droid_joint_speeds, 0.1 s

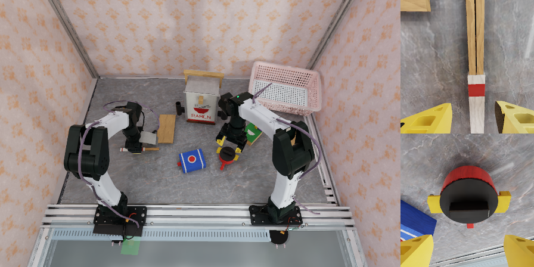R joints 28 106 85 -76 -11 55, 258 -129 108, -22 10 -97, -46 -89 1, 61. L joints -2 100 61 -49 0 82, 298 273 32, 1 0 -100, -100 -2 -1, 36. Camera -165 -1 939, 50 -1 -86, 0 -100 1

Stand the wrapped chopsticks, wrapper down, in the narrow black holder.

[0.00, 0.00, 0.00, 0.00, 0.00, 0.00, 0.34, 0.02, 0.06, -0.05, 0.03, 0.01, -0.03, 0.60]
